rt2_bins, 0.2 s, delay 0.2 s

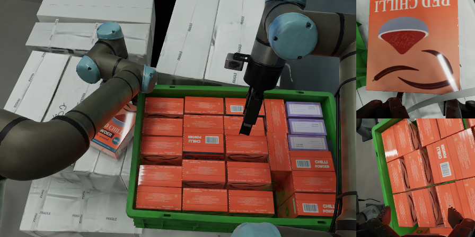R 526 -112 348, -47 6 -88, 88 -6 -48, 87. L 705 281 33, -18 -12 -98, 27 95 -17, 51. Camera 113 -30 1061, 48 10 -87, 21 -98 0

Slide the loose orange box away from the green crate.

0 126 136 128 131 134 124 0 120 130 128 128 128 128 108
